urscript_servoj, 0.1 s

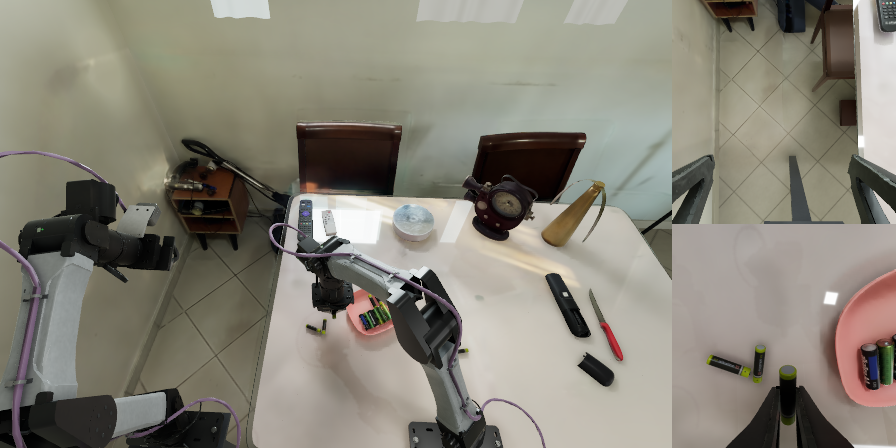R joints 45 122 97 -68 0 37, 280 -30 70, -4 -3 -100, 13 -99 3, 10. L joints 13 74 90 -78 5 12, 277 356 305, 48 1 -88, -1 -100 -2, 90. Camera -109 -49 885, 64 2 -76, 4 -100 0
servoj([0.7816, 2.1321, 1.7012, -1.1882, -0.0069, 0.6486]) # right
rq_move(228) # right
servoj([0.2182, 1.2902, 1.5756, -1.3594, 0.0941, 0.2124]) # left
rq_move(0) # left

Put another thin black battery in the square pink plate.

servoj([0.6878, 2.0468, 1.6395, -1.1625, -0.0027, 0.4291]) # right
rq_move(243) # right
